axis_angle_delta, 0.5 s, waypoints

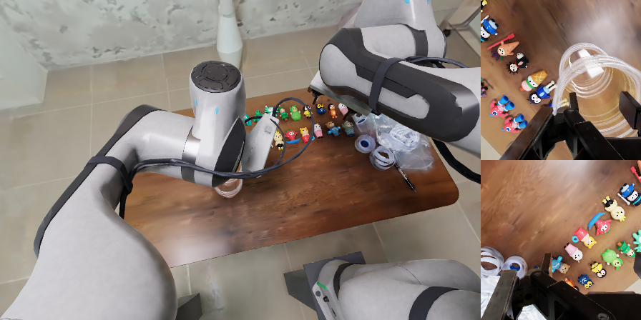R 454 -335 285, -1 1 -100, 71 70 0, 87. L 367 -25 248, 2 1 -100, -87 50 -2, 49. Camera 119 -12 852, 39 -8 -92, -21 -98 0

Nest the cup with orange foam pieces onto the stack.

right position: 0.1 0.0 0.0; rotation: -0.34 0.68 -0.65 0.2; gripper: 8.8
left position: 0.3 0.3 -6.8; rotation: -0.54 0.40 0.74 0.8; gripper: 5.0
